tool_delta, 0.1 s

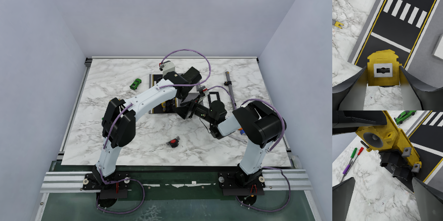R 66 743 442, -82 4 57, 50 55 67, 85. L 3 688 496, -36 64 68, 88 0 47, 44. Camera 840, 0 87 49, 100 0 0

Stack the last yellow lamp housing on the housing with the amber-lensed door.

R500500500500500500501 L504499501501502500456
